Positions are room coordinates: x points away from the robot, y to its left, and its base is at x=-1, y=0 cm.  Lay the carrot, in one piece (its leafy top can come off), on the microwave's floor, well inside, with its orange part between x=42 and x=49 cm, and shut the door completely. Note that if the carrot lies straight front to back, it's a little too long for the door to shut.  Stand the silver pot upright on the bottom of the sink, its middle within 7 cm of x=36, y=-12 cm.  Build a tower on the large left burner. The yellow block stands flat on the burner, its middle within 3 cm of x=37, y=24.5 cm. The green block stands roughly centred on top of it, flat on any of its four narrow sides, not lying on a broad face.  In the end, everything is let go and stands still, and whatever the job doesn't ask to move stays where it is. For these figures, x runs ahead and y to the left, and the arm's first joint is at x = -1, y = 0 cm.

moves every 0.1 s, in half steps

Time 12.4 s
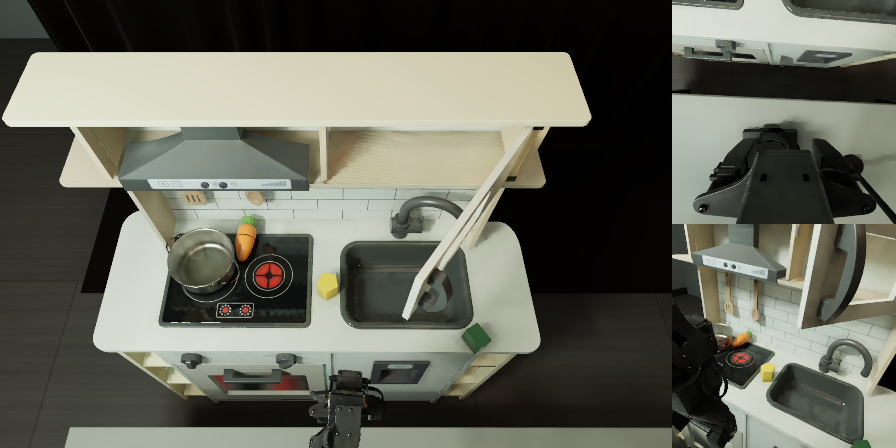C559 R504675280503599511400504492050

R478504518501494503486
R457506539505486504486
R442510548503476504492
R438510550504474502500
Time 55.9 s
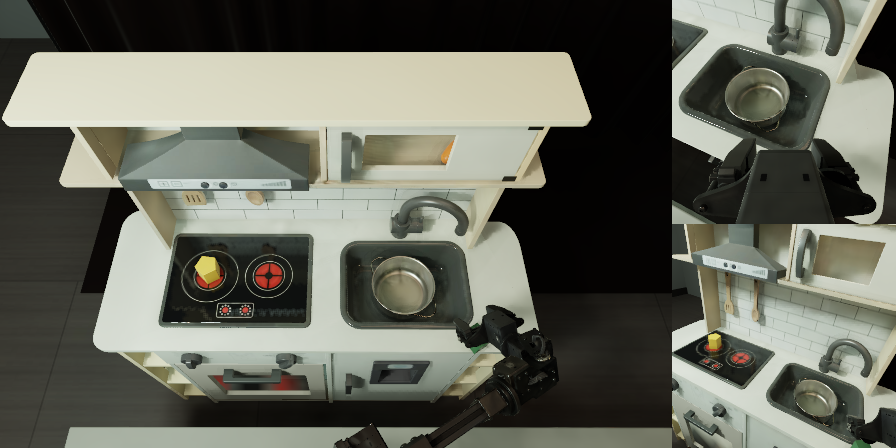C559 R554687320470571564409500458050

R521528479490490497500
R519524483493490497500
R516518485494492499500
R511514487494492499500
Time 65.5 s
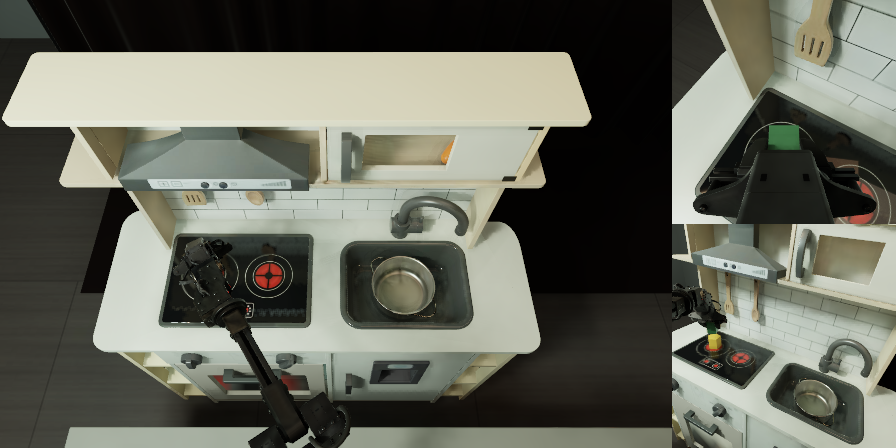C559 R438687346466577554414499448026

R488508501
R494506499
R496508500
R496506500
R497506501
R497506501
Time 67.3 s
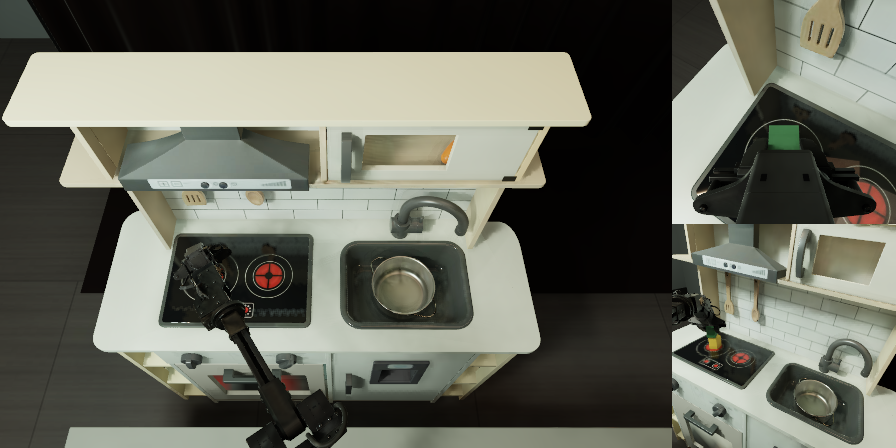C559 R437691346466577554415499448026

R504510500
R503506499500500500517
R504502502500500500517
R504504502500500500511
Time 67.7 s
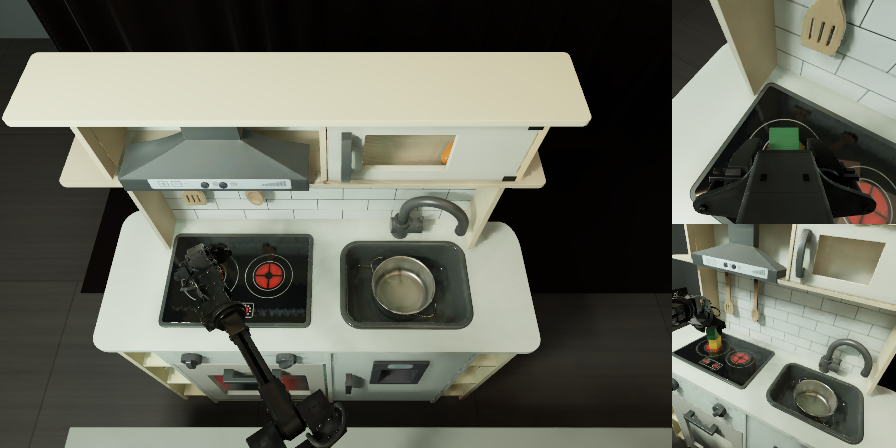C559 R437692346466577554415499448041

R504504500
R504504500
hold
hold
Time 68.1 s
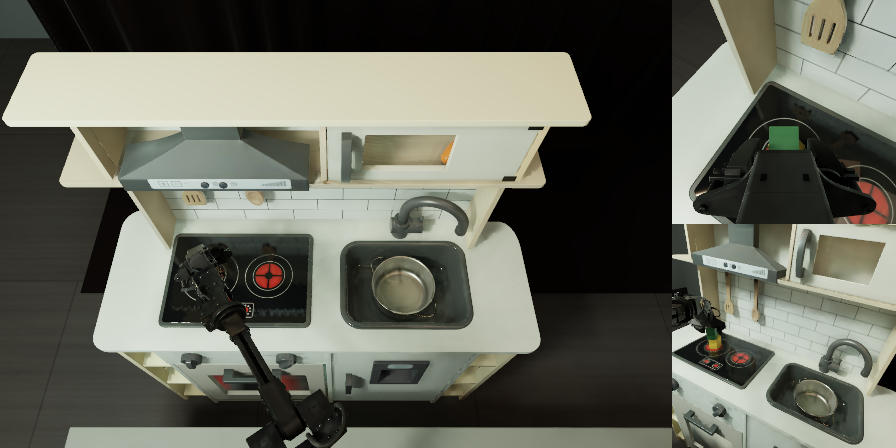C559 R437692346466577554415499448042

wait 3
R503476493500500500509
R508454484500500500509
R514434471500498500505
R517420464
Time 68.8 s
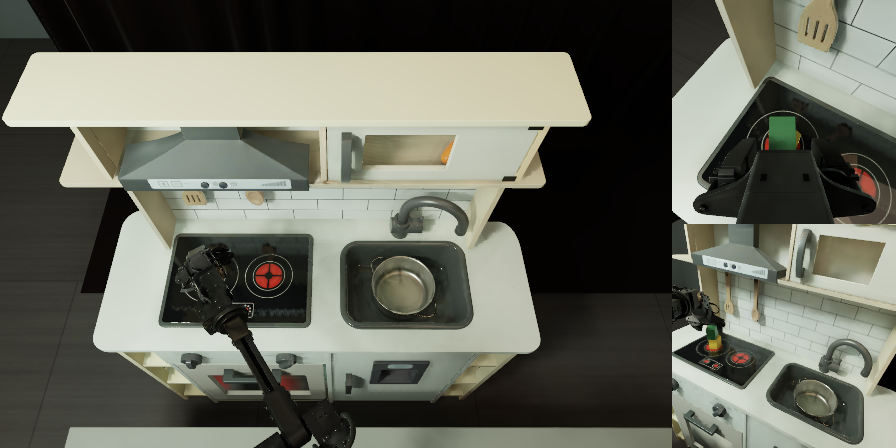C559 R440686342467579553415499448050

R527422453
R534430443
R521456461
R505482485
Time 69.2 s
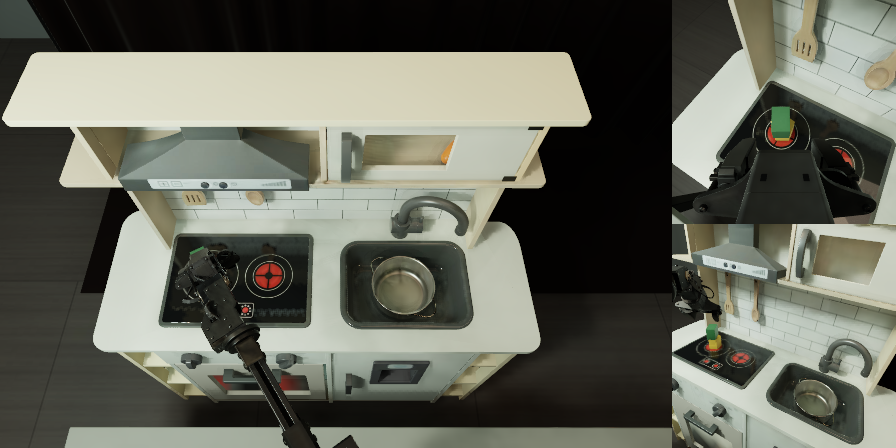C559 R445674335466576556414499448050

R499496493
R498502495
R498502495
R497500496
R497502496
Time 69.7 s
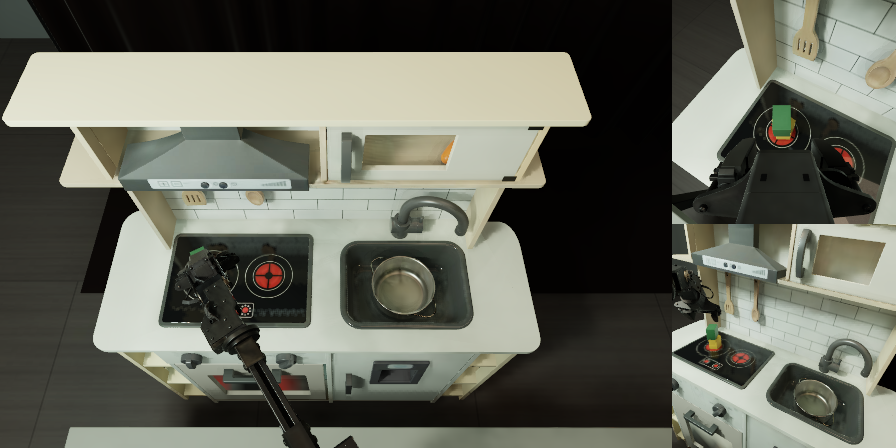C559 R445674334466576555415499448050

R499502497
hold
hold
hold
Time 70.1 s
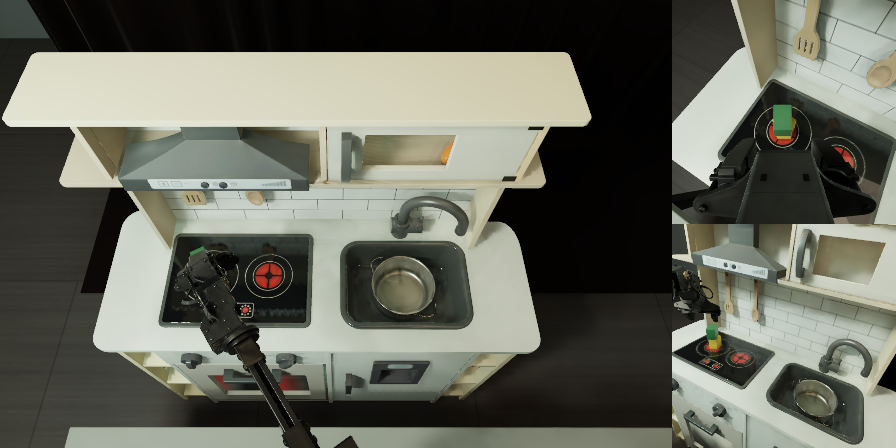C559 R445674334466576555415499448050

hold
hold
hold
hold
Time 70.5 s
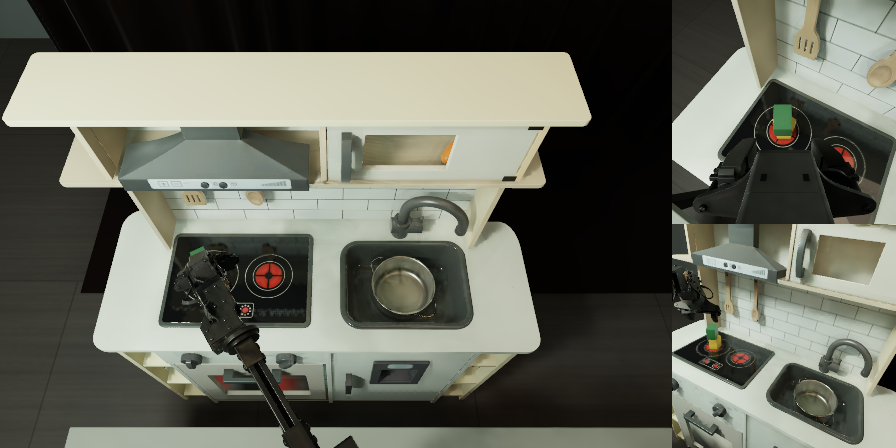C559 R445674334466576555415499448050

hold
hold
hold
hold
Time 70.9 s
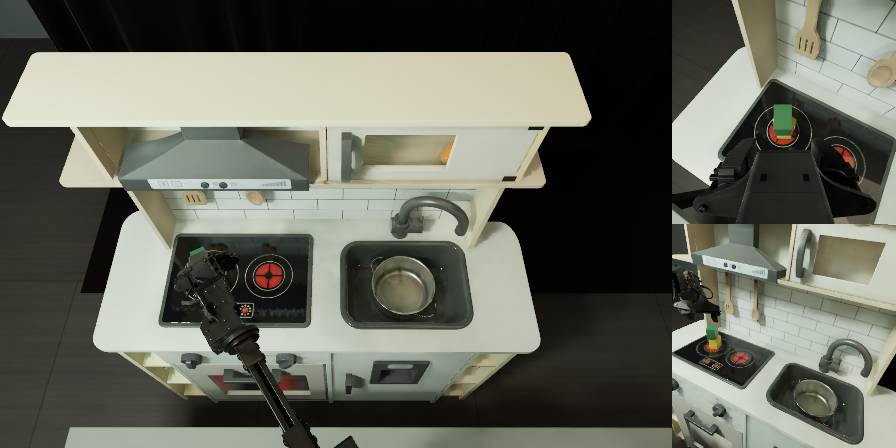C559 R445674334466576555415499448050

done
